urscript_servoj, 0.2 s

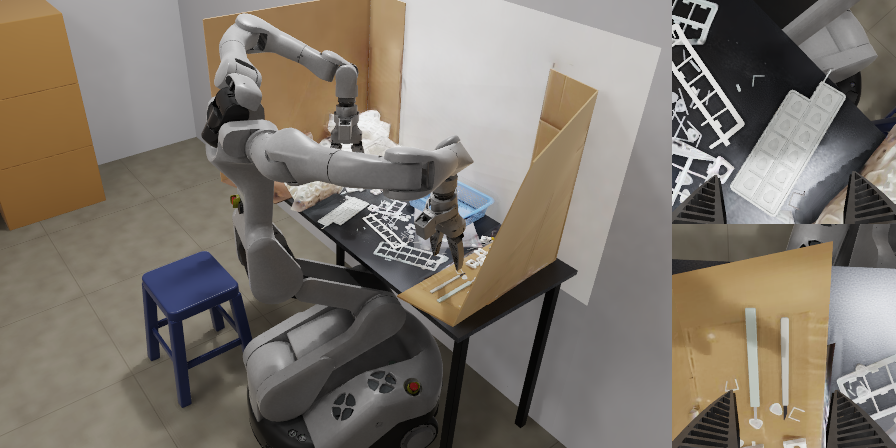R joints 30 -60 -126 -110 -39 51 43, 228 -224 102, 19 6 -98, -31 95 0, 78. L joints -64 76 164 -123 -17 8 -67, 110 275 125, -7 -19 -98, -91 42 -2, 102. Base. Camera -574 -1497 1226, 28 78 -56, 94 -34 0
servoj([0.5224, -1.0550, -2.1942, -1.9267, -0.6820, 0.8841, 0.7519]) # right
rq_move(89) # right
servoj([-1.1243, 1.3349, 2.8639, -2.1444, -0.2935, 0.1441, -1.1671]) # left
rq_move(39) # left
set_base([0.000, 0.000, 0.0000])

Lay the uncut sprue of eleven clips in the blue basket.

servoj([0.5309, -1.0550, -2.1933, -1.9264, -0.6765, 0.8890, 0.7555]) # right
rq_move(85) # right
servoj([-0.9236, 1.1976, 2.7625, -1.9906, -0.2969, -0.1942, -1.1088]) # left
rq_move(38) # left
set_base([0.000, 0.000, 0.0001])
